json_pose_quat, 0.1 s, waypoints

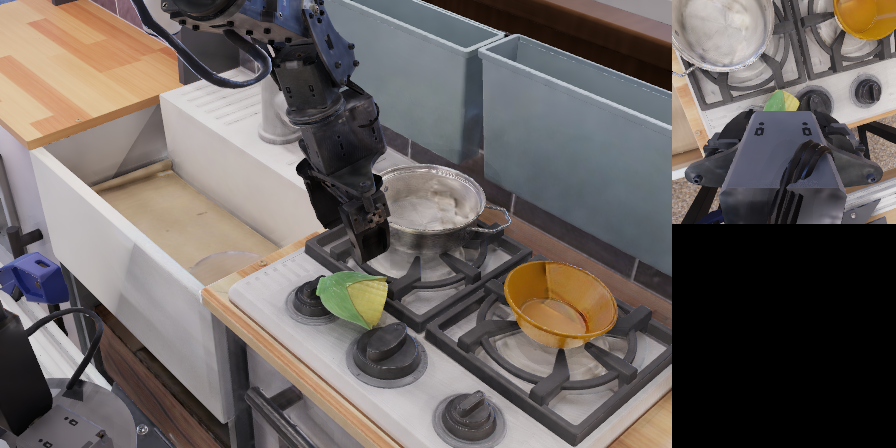R 257 44 86, 19 -19 -96, -24 -96 14, 52. Camera -59 -317 432, 52 62 -58, 77 -64 0
{"arm": {"position": [0.257, 0.044, 0.086], "rotation": [0.083, 0.984, -0.111, 0.108], "gripper": 0.052}}

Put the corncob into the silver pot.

{"arm": {"position": [0.248, 0.050, 0.076], "rotation": [0.118, 0.937, -0.255, 0.208], "gripper": 0.053}}
